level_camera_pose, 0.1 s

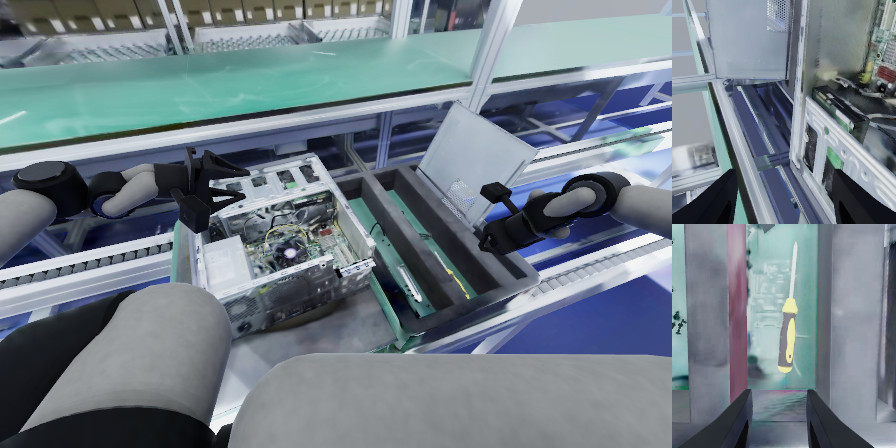R 346 477 395, -13 92 36, 94 0 34, 28. L -175 316 405, 81 39 43, -34 92 -18, 48. Base. Camera 693, 0 72 69, 100 0 0
R587619349487592536594500534028 L456579351581539543466592482048 B500500500

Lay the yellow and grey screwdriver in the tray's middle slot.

done
